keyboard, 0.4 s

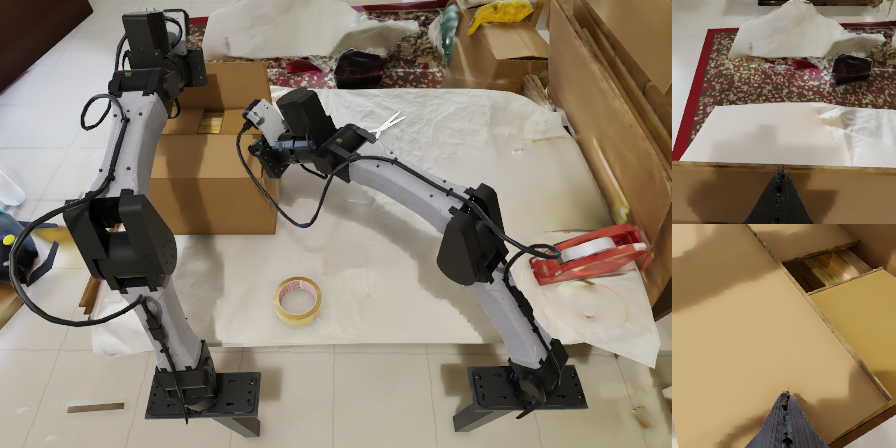R -174 611 577, -77 48 41, 47 1 88, 0. L -300 507 725, -2 44 90, 100 0 2, 0. Camera 844, -1 84 55, 100 1 0

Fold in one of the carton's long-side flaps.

R> f1 L> d1 f2
